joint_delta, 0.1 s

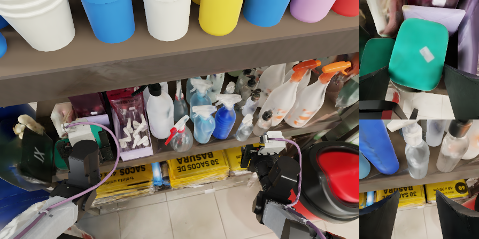R joints -15 82 15 47 -21 -7, 346 -262 77, 94 13 -31, 13 -99 -1, 57. L joints -9 64 19 16 -31 -12, 308 263 94, 82 39 -42, 40 -91 -7, 82. Camera 20 -30 816, 49 1 -87, 6 -100 2

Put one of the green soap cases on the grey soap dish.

R500500500500500500501 L498502494504489494460
